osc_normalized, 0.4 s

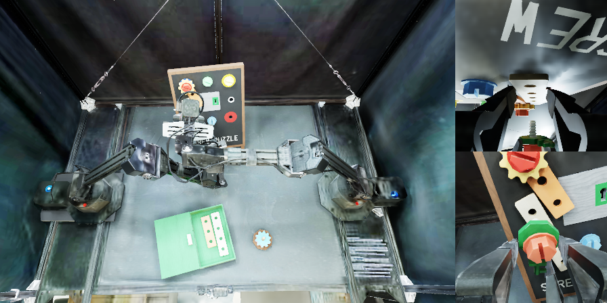R 205 102 241, 90 9 -43, 2 -98 -18, 39. L 228 80 142, 87 30 39, -22 95 -22, 30. Camera -286 -20 962, 44 -1 -90, -1 -100 0

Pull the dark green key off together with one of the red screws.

[-0.166, -0.111, 0.081, -0.317, -0.152, 0.154, 0.99, -0.092, 0.007, 0.039, 0.023, 0.022, 0.007, 1.00]
